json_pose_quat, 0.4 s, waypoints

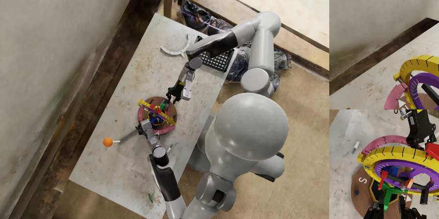R 307 -73 276, 9 74 -66, 93 17 32, 23. L 405 95 219, 66 -45 -60, -61 -78 -9, 20. Camera 256 127 1434, 6 -12 -99, -91 -42 0
{"right": {"position": [0.307, -0.073, 0.276], "rotation": [0.199, -0.535, -0.738, -0.359], "gripper": 0.023}, "left": {"position": [0.405, 0.095, 0.219], "rotation": [0.106, 0.839, -0.311, 0.434], "gripper": 0.020}}

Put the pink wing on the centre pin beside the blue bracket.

{"right": {"position": [0.308, -0.073, 0.276]}, "left": {"position": [0.409, 0.094, 0.219], "rotation": [0.108, 0.838, -0.311, 0.435], "gripper": 0.000}}
